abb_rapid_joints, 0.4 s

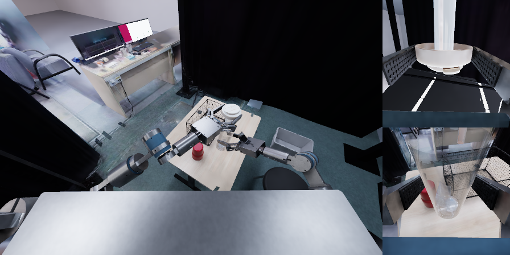R joints 98 -60 -99 -106 60 53 -31, 468 -180 270, 65 57 -50, 66 -75 0, 73. L joints -103 -100 156 -109 -154 -44 -30, 472 -182 475, 67 -73 -10, 73 68 0, 84. Torso joints 36. Base. Camera 53 -2 887, 62 1 -78, 0 -100 -1
T_ROB_R: MoveAbsJ [98.0,-60.0,-99.1,-105.9,59.9,52.7,-30.8], vmax, fine, tool0;
T_ROB_R: g_MoveTo 72.8;
T_ROB_L: MoveAbsJ [-103.1,-99.6,156.0,-108.5,-154.2,-44.4,-29.7], vmax, fine, tool0;
T_ROB_L: g_MoveTo 84.0;
Set_torso [35.8];
Set_base [0.0,0.0,0.0];

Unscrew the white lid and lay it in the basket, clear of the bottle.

T_ROB_R: MoveAbsJ [97.9,-60.5,-98.4,-105.9,59.8,53.2,-31.2], vmax, fine, tool0;
T_ROB_R: g_MoveTo 32.3;
T_ROB_L: MoveAbsJ [-103.7,-99.9,156.1,-109.0,-154.8,-45.3,-29.5], vmax, fine, tool0;
T_ROB_L: g_MoveTo 42.9;
